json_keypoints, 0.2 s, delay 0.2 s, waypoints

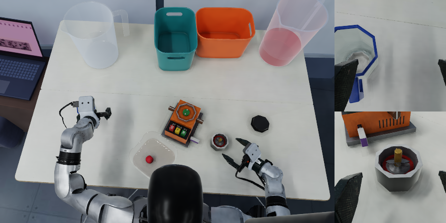R 264 -221 61, 62 71 -34, 75 -66 0, 79. L 365 285 117, 74 -1 -67, 8 -99 10, 81. Camera -16 21 990, 41 1 -91, 5 -100 1
{"right": {"points": [189.4, -306.3, 101.8, 226.5, -188.8, 60.9, 301.0, -254.0, 61.0]}, "left": {"points": [276.9, 286.1, 198.1, 369.4, 234.8, 122.3, 361.4, 335.1, 112.1]}}

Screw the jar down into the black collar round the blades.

{"right": {"points": [190.1, -306.1, 102.3, 226.3, -188.2, 61.2, 301.9, -253.8, 61.3]}, "left": {"points": [270.6, 308.6, 184.9, 369.2, 273.2, 107.0, 348.7, 373.4, 102.9]}}
